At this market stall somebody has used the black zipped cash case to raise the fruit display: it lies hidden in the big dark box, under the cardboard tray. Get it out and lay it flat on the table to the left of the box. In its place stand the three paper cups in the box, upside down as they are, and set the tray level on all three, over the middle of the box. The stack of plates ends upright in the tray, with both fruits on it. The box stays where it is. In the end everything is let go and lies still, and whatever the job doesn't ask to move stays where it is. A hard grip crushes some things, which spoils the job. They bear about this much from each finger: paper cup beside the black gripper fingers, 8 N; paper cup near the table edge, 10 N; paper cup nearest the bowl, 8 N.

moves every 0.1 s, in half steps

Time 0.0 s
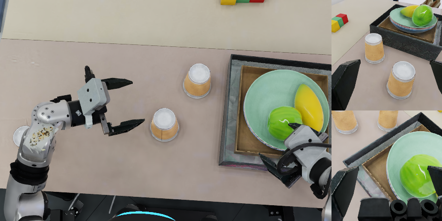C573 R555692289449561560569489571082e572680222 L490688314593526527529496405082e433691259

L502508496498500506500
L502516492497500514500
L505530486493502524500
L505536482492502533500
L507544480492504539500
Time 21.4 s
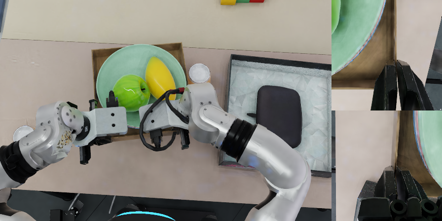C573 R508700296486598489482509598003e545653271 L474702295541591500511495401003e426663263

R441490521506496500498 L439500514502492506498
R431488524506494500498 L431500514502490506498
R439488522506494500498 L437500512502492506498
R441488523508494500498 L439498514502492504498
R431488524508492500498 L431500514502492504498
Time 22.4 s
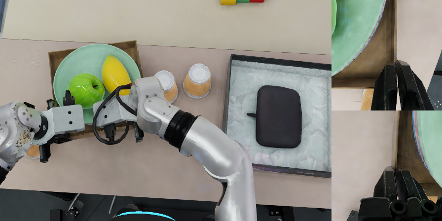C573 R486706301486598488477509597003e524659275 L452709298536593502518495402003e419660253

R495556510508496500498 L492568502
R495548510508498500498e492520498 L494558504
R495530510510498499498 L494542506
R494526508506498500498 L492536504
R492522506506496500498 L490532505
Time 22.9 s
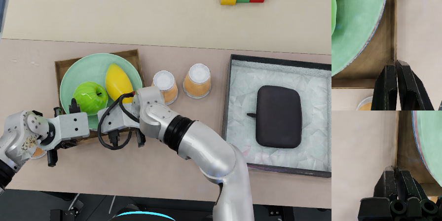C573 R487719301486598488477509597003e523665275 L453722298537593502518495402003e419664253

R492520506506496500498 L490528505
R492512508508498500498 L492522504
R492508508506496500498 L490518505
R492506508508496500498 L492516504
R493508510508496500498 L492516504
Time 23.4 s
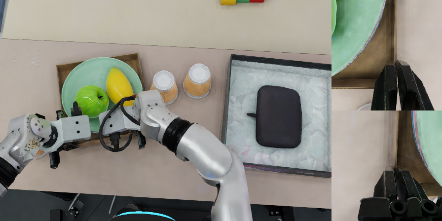C573 R486723301486598488477508597003e522668275 L453726298537593502518495402003e420666254

R492508508506496500498 L492518504
R494508506506496500498 L492516502
R494504504506496498498 L492512500
R494502504506496498498 L494506500
R494502504506496498498 L494504500
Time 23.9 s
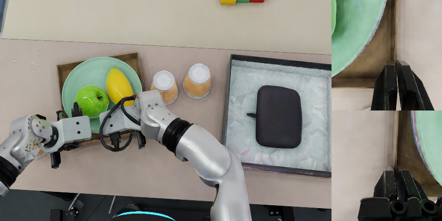C573 R486724301485598488477508597003e522669275 L453728298537593503519496402003e420667254

R494502504506496498498 L494504500
R494500504506496498498 L494504500
R494500504506496498498 L494502500
R494500504506496498498 L494500500
R494500504506496498498 L496500500
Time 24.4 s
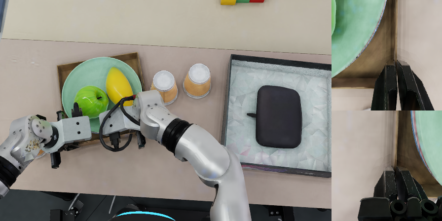C573 R486724302486598488477508597003e521669275 L452728298537593503519496402003e420668254

R494500502506496500498 L496500500
R496500502 L496500500
R494500502504498500516 L496500500500498502516
R496500502504498500516 L496500500500498502516
R496500500502498498511 L500498502502500500511
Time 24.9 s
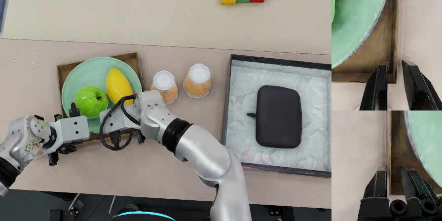C573 R486725303486599492477504597017e522669275 L451729298535594503521495402017e420668254

R494500492 L508498502
R496500494 L508498502
R496498496 L506498502
L504500500
R498474498 L504500500
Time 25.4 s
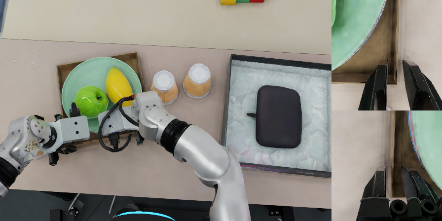C573 R486724303487599492476505597018e521668275 L451729298536593503520496402017e420668254

R498452498
R506434502502504500500
R514428503502510500500
R512452499500508500500
R526466504502510500500 L500484500
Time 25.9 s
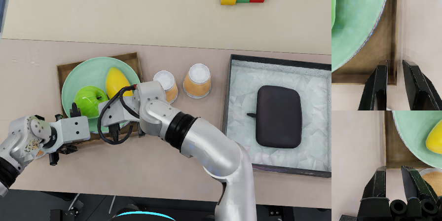C573 R489712304489599496479502598018e525660275 L451728298536593503520496402017e420667254

R547468515506514498500 L500468500
R560460525510518497500 L500458500
R561470522512516497500 L506456500500502500500
R568480524512516497500 L512454501502504500500
R570484526512516495500 L516452501502504500500
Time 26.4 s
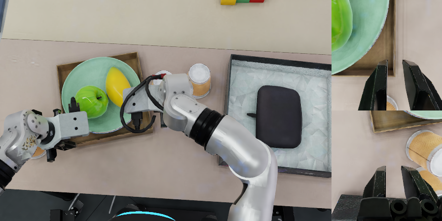C573 R503705310492600505492494600018e535656275 L453719299535593504518497402017e419664254

R547490519508512498500 L510464499
R551492521510512495492 L526468500504506498500
R564492526512514495492 L542464502510510497500
R578494529514516495500 L558458503512514497500
R553498519510510497500 L544470499508510498500
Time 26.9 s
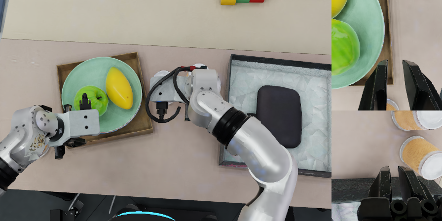C573 R517703315496599513503487599010e542654272 L461711299537593506511502401017e420662255

R553498519510510497500 L548478501510508497500
R564500524512512497500 L560480504514510497500
R578500529514514495500 L576476506518512495500
R555500523510510495500 L552482505512508497500
R557502521510512495500e523516491 L550486503512508495500
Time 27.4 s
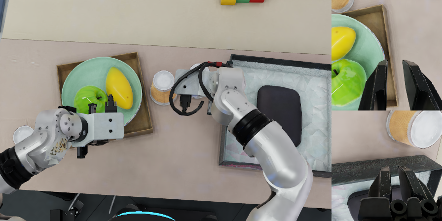C573 R529704319500598521510480597010e548655270 L474707299540591512503511401017e424663261

R569504522512514497500e527520488 L560486506516508495500
R582502527516518497500 L576486506520512495500
R556494525514512497500 L554488507514508497500
R555502523514510497490 L552490505514506497511
R567508522516512497490 L561488508516506495511
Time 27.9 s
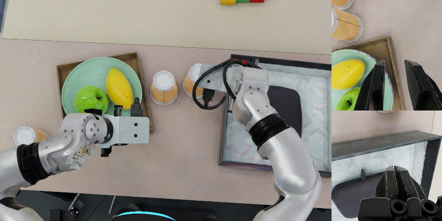C573 R543706323505596528519471594001e552658268 L489704300545587518496522403025e430665268

R582512523518516495500 L576488506520510493506
R557504521514512497500 L551490507516506495500
R559506519514512497500 L552490507516506497510
R569510520514514495500 L563488508520506497510
R583514519516518495500 L579488507522510495506
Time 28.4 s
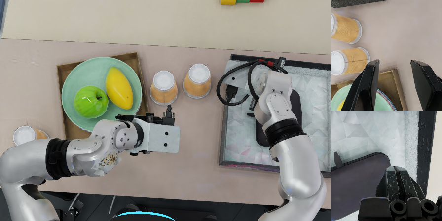C573 R557709327512592537527461588000e555662266 L505702299551583523489533406037e440668274

R561506516514514495500 L547494511516502497500
R545506511512510497500 L549492513518502497510
R543506512512508497500 L561490512520504497510
R547510509510510497500 L579488507524508495505
R535506508508506498500 L547492513518502497500
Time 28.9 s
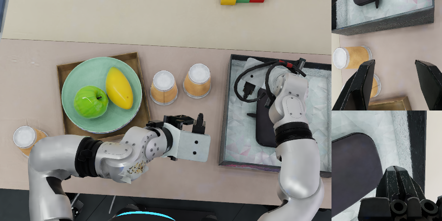C573 R567712329517589543532454583000e555664266 L519700299556577529485545412047e452670278

R520502503504504498500 L547494511518500497510
R508500502 L551490511520502497510
R504500500 L558490507520504497505
R506500500 L545490511518502497500
R506500500 L535492510514502497500
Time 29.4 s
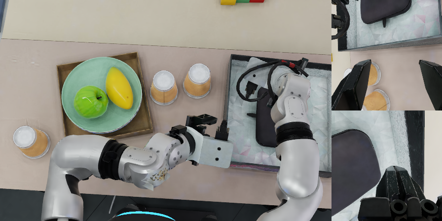C573 R568712330517588544533453582000e555665266 L530699299559573535483553417057e461671279

R506500500 L529492508512502497500
L526492506512502497500
L524492505512502497500
L520492507510500497500
L520490507510500497500
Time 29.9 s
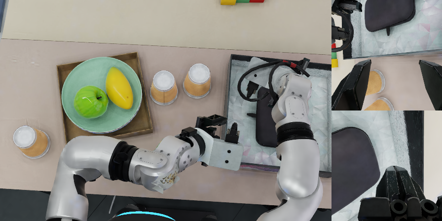C573 R569712330518588544533453582000e555665266 L535699299561570538483557420057e465672279

L520490507510500499500
L520492505510502499500
L514492505508502500500
L508494506506500498500
L506492504506500498500
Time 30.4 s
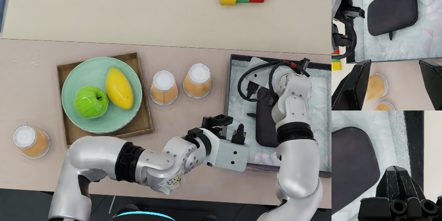C573 R569712330518588544533453582000e555665266 L538698299561569539483560421057e467671278

L504494504e502490502
L504494504e500488502
hold
hold
hold
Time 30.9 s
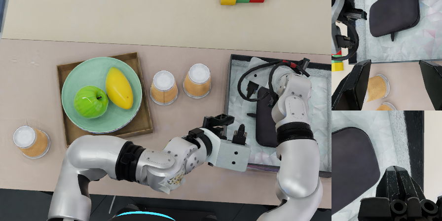C573 R569712330518588544533453582000e555665266 L538698299562568540483561422057e467670278

hold
R504514506506506498500
R509530510510510497500
R509538512512512497500
R511536509510512497500
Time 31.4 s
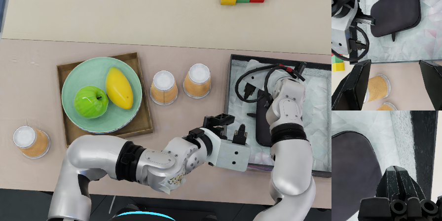C573 R570718331522585547535448578000e553669267 L538698299562568540483561423057e467670279

R508532506506508498500
R506528504
R506514502
R504504500
R501500490
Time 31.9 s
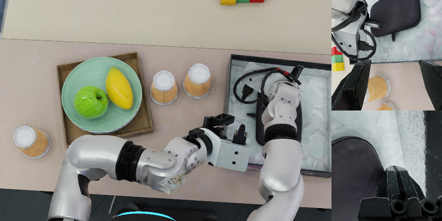C573 R570722332524584548536446576000e551672268 L538698299562568540483561423057e467670279

R499500480
R494500472
R484502471
R484506469
R484506467
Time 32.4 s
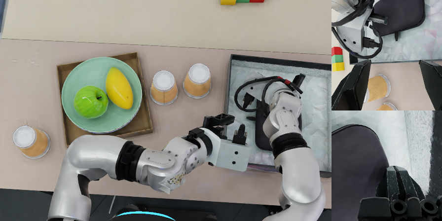C573 R570721327525583550536445575000e558670263 L538698299562568540483561423057e467670279

R484508467
R486508467
R489508477
R491508484496500504500
R493494490496500506500
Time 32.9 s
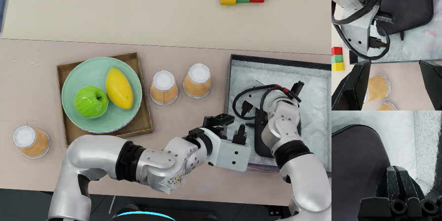C573 R569721322525583550536445575000e562668259 L538698299562568540483561423057e467670279

R496476492496500506500
R504470474493490514500 Le498488502
R513470455489482521500 Le498488502
R513482441486474529514 L508514506494494500513
R500494438484468533511 L519524515490488501513
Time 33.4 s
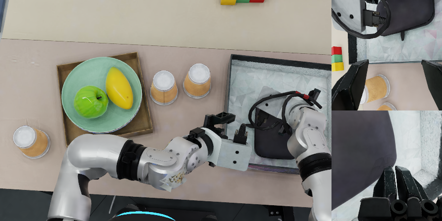C573 R574716315514588545535453581004e567663253 L539698300561568540484561422062e467669279

R502500438484466533519 L526530529486480499507
R509500441486468533512 L528532536486478499500
R513500443488470533518 L528534540486476499500
R515498445490474531512 L528530538488476499500
R512492463495482522506 L516518531494482498500
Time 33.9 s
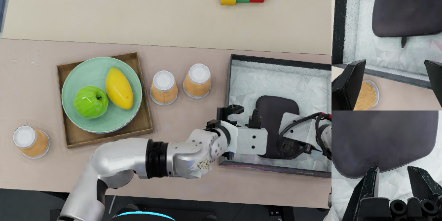C573 R578717300482593531522473594033e570663246 L546707306555573541497550413069e478672275

R510492471497486518500 L514514529494484498500
R507496476495488516500 L516512525494486498500
R511498475495490514500 L519514521494488498500
R511494481499494512500 L511510521496490498500
R507494488500498508500 L509506519498492498500
